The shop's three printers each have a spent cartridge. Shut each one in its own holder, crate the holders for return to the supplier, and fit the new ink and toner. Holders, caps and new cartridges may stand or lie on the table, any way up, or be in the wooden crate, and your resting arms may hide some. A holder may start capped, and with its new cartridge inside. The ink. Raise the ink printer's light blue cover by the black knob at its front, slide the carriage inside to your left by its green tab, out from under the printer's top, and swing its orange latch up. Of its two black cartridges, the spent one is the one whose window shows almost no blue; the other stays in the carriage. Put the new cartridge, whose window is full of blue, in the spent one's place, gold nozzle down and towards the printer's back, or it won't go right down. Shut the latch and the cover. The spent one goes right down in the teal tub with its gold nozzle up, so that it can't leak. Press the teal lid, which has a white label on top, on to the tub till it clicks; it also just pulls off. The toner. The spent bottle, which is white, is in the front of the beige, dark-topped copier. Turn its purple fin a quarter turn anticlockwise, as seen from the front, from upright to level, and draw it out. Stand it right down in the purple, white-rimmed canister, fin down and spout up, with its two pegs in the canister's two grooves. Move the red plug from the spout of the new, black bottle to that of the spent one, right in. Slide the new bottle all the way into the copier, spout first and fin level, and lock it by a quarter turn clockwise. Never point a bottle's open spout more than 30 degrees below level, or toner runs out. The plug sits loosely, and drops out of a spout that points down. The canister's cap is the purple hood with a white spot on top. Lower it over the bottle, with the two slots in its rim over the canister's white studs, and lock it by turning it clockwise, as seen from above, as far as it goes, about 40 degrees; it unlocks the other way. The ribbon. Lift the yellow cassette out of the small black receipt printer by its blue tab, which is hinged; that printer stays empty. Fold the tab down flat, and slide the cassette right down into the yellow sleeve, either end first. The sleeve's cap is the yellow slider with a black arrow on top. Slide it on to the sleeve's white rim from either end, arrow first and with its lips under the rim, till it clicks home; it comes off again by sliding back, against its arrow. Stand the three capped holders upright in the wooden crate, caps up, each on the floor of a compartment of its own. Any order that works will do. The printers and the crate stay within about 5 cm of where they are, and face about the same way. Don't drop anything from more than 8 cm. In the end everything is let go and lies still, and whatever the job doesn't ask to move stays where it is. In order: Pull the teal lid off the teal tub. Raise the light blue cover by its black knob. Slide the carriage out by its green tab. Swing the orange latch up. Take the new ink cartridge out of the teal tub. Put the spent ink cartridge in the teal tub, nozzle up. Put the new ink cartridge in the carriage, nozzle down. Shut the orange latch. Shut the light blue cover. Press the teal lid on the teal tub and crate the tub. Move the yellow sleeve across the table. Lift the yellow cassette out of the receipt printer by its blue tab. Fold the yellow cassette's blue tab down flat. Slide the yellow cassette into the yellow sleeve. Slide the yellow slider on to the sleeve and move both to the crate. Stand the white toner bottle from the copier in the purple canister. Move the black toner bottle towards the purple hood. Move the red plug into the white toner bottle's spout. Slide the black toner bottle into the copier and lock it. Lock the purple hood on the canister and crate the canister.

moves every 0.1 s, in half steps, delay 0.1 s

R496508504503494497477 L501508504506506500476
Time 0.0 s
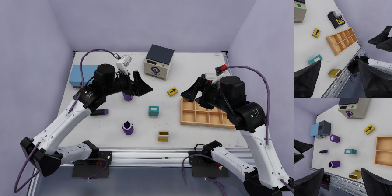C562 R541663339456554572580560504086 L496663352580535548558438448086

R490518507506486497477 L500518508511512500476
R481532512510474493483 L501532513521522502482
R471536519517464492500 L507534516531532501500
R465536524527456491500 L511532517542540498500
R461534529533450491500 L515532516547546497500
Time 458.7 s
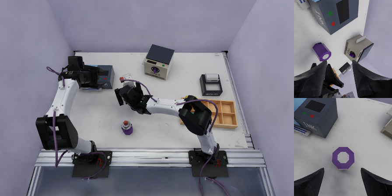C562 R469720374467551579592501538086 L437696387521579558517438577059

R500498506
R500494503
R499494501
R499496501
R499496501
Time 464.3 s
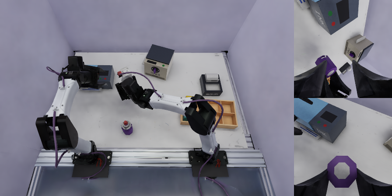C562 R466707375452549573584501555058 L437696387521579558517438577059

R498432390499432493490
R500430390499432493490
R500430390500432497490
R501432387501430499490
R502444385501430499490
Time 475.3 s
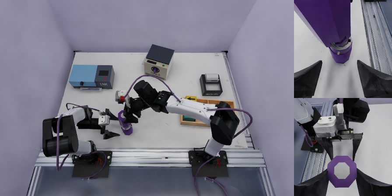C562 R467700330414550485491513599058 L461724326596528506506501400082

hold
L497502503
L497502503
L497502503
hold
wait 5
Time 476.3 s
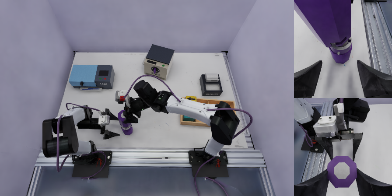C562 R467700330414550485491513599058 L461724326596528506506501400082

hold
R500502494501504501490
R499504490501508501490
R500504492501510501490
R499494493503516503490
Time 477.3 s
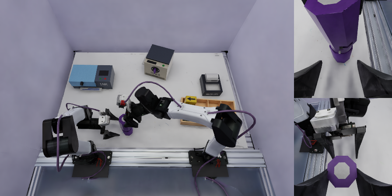C562 R467705327414550493500515599058 L460724326596528506506501400082

R498486504504512504490
R498482504504508504490
R498478507504506504490
R498478507505506506490
R497478506505506506490
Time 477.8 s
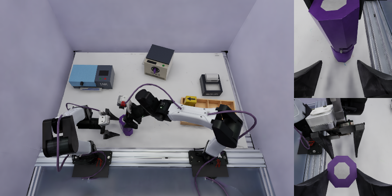C562 R468706327414550496504515599058 L460724326596528506506502400082

R498478504505504506490
R497482503504502504490
R497490503
hold
hold
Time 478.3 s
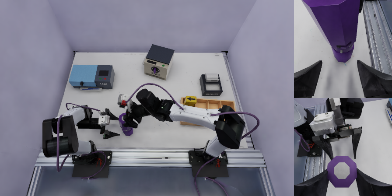C562 R467703327412548499506513599058 L460724326596528506506502400082

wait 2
R501504501500496500490
R506508503500494500490
R503512500501494499490
R502516493501492499490
R500518489504492499490
R502522490507494499490
R503524489510494499490
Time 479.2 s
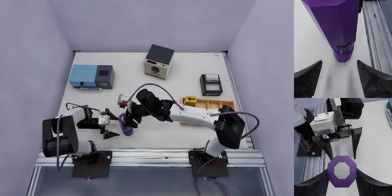C562 R467703327412548499505512599058 L460724326596528506506502400082

R502522487513496499490
R500514489516498499490
R500510492518498499490
R502508493516498499490
R503508497514498500490
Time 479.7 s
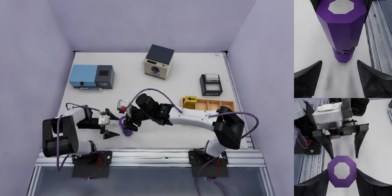C562 R467707325413549500504506600058 L460724326596528506506502400082

R503510500510500502490
R504514502507500502490
R503514503507500502490
R503514503
R503510503
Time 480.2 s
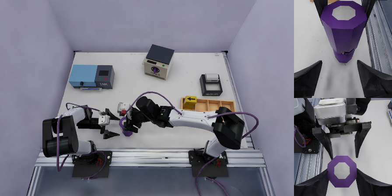C562 R467709324413549502504503600058 L460724326596528506506502400082

R503510503
R503508503
R503508503
R503508503
R503508503
R503506503
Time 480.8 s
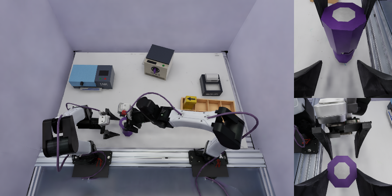C562 R467709324413548502504502600058 L460724326596528506506502400082

R503506503
R501504501
R501504501
R503504500
R503504500
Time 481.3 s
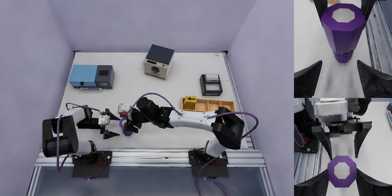C562 R467710325412548502503500600058 L460724326596528506506501400082

R503504500
R503504500
R503504500
R503504500
R503504500
hold
hold
hold
R501504499
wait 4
L506504497500502500500
L511506498500504500500
L516510496
L519512496503506500500
L520514495504506499500
L519514491
L520516489
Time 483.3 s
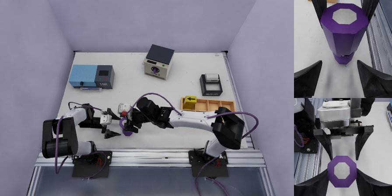C562 R467710325412548502503500600058 L462725327596529503503501400082

L521514491503504497500
L523512492504504496500
L523512495503504494500
L523512495502504496500
L520508495503504494500
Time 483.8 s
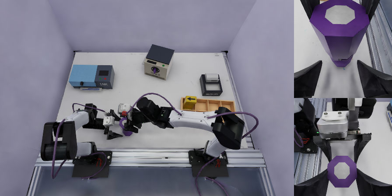C562 R467710325412548502503500600058 L465728325595530501501500400082

L521508496503504494500
L520508495506504495500
L523510492504504493500
L524508494506504495500
L523508495506504495500
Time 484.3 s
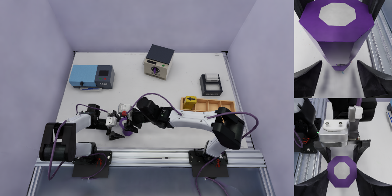C562 R467710325412548502503500600058 L468730325595530499499498400082

L520506498506504495500
L514504500506504495500
L510502499506502495500
L507502496504502496500
L507502493504504496500
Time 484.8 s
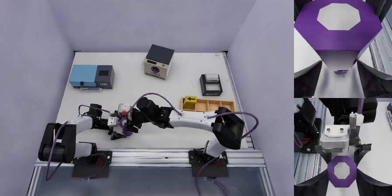C562 R467710325412548502503500600058 L470731325596529499499499400082

L507502490504504496500
L506500492504504496500
L504500493
L503496500
L503494500
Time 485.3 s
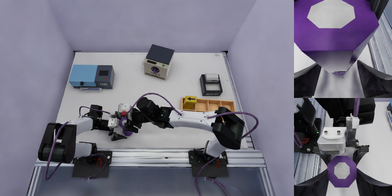C562 R467710325412548502503500600058 L470732324596529498498501400082

L501496499
hold
hold
hold
hold
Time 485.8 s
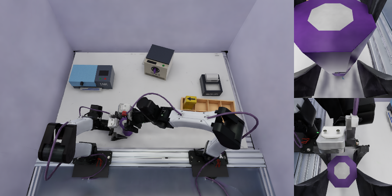C562 R467710325412548502503500600058 L471731324596527498497501400082

L500500500499500501460
L500500500499500501460
L500500500499500501460
L499500499499500501460
L499500499499500501460
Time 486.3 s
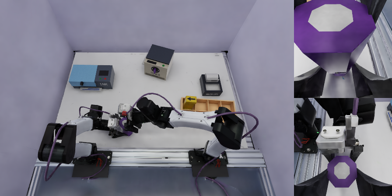C562 R467710325412548502503500600058 L471731324596527498497502400054

L499500499499500501460
hold
hold
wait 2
R500502500499506499490
R500502500499514499490
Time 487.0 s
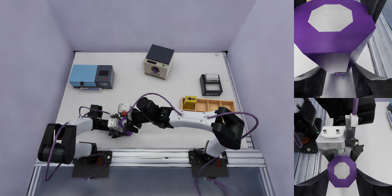C562 R467710324412548502503500600058 L471731324596528498497502400054

R501500501499526499490
R503502503499536499490
R501502504497544500490
R503500506496550501490
R503502506496554501490
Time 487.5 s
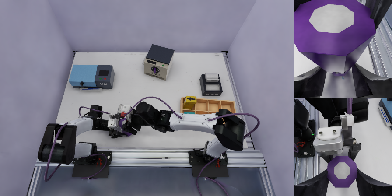C562 R467710324414549516518499598058 L471731324596528497497502400054

R503502506496556501490
R503502506497558503490
R504502507497558503490
R503502509496554501490 L500500506
R503502509496550501490 L500500506
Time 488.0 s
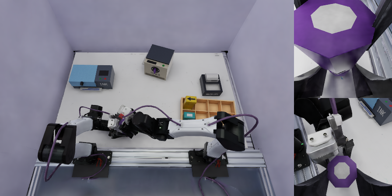C562 R468709324423549541546499589058 L471731323596528497496501400054

R500502508496542501490 L500500506
R501504507497536500490 L500500506
R501504507497532500490 L500500506
R500504506497530500490 L500500506
R500504506496530498490 L500500506
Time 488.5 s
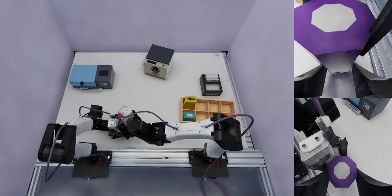C562 R468709325433548556564500577058 L471731323596528497496501400054

R500504506497530497490 L500500506
R500504506499528499490 L500500506
R500504503499528499490 L498502504
R500500500500500500490 L498500504
R500500500500500500490
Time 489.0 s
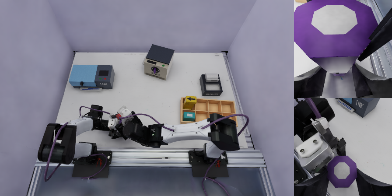C562 R468709325440549563571498570058 L471731323596528496496500400054

hold
hold
hold
L500500503500498500528
L500500503500498500528
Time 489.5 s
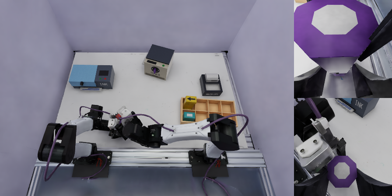C562 R468709325440549563572498570058 L471731323596528496496500400054

L500500503500498500527
hold
L502502493
L500504492
L500504492
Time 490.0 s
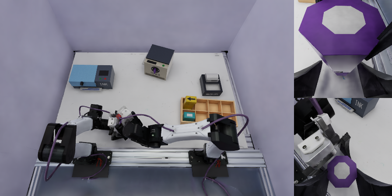C562 R468710325440549563572498570058 L471731325596528498498500400081

L500504494
L499504493
L500504494
L500504494
L499502493
L500502494
L500502494
L499504493
L499504493
L500504494
L499502496
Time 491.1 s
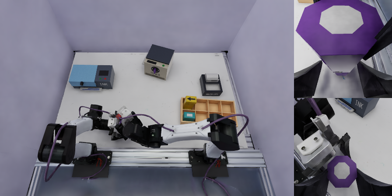C562 R468710325440549563572498570058 L471731325596528498498501400081

hold
hold
hold
hold
hold
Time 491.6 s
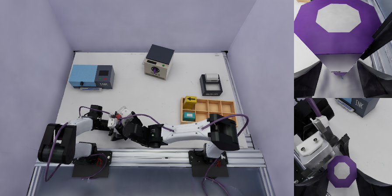C562 R468710325440549563572498570058 L471731324596528498497500400081

hold
L497482503
L494464503
R500482500 L491446505
R500464500 L491432511
R507440502500502500490 L489430505
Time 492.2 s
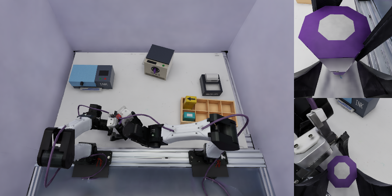C562 R468710324440549563571498570058 L470727324596528497497500400081

R515418505500506500490 L489432497
R539406510501514504490 L489436494
R559394516504524510490 L492438494
R560390523505530517490 L493446493
R568388532509536521490 L497460494
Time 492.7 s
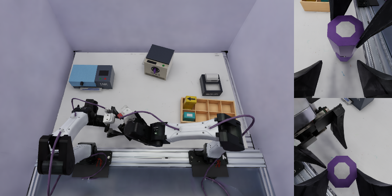C562 R476707323445557561571494570058 L468717325596529498497502400081

R574398538511542520490 L499472496
R582406541511544520490 L501482499
R563420537511538517490 L501484504
R568424535512538516490 L501484507
R575430536511540514490 L500484508
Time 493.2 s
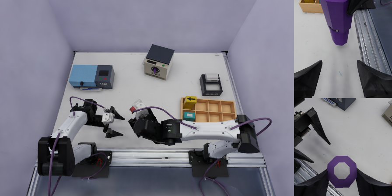C562 R488697324453557568580496559058 L467715323596529496497499400081

R588428538512544513490 L500484508
R598420540514546515490 L501488507
R604418540515548516490 L503494503
R604420540515548513490 L503496500
R604422540515548513490
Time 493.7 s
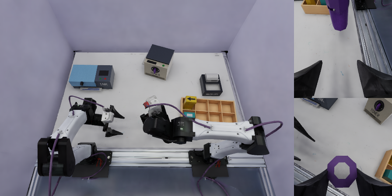C562 R503692326465557574589496545058 L467713324596529497497501400081

R604420540517546512490
R599414538518546513490
R601412540519546515490
R604414540519546515490
R605422538519546512490
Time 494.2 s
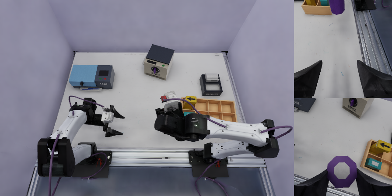C562 R521687328480558579596495527058 L467713324596528497497501400081

R609434537521546511490
R609446534521544511490
R609456534522544509490
R612466534522544506490
R611480533521542502490
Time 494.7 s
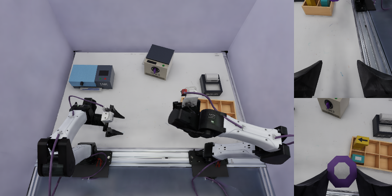C562 R538684331496557582600498506058 L467712324596528497497500400081

R608484533520542501490
R607484531520540501490
R605484530520540501490
R602486527517536498490
R597486527517534498490
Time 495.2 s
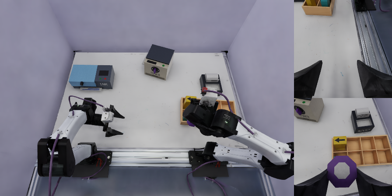C562 R559687334516556581598498482058 L467712324596528497497501400081

R590486528516532499490
R583488529516528502490
R581486531516526502490
R575484533517522501490
R564478536518518499490
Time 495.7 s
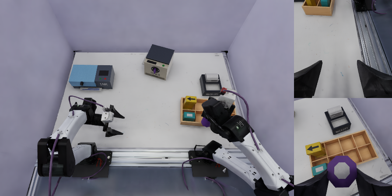C562 R579692334535556575591498458058 L467712324596528497497501400081

R546472540517510498490
R531474539520504498490
R524472538521502496490
R523474533524502496490
R522470532523504495490
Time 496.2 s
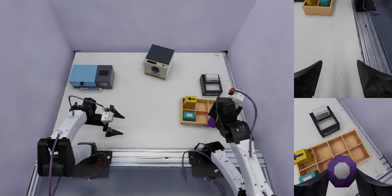C562 R588696335542558570587497450058 L467712324596528497497501400081

R522468532523504495490
R519472529520504495490
R520476525520504495490
R521478522517506495490
R521482519514506495490
